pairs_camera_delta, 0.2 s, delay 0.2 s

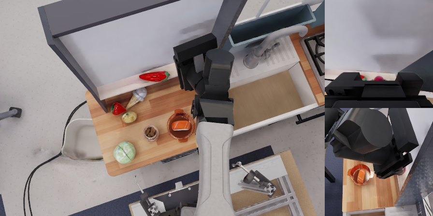R 65 -107 822, -31 -61 72, 92 -37 8, 32. Camera 966, 1 -20 -98

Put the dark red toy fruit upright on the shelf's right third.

position x=-6 y=-6 z=+25 rotation rx=+0.1 ry=+0.1 rz=+0.1 grip=-32
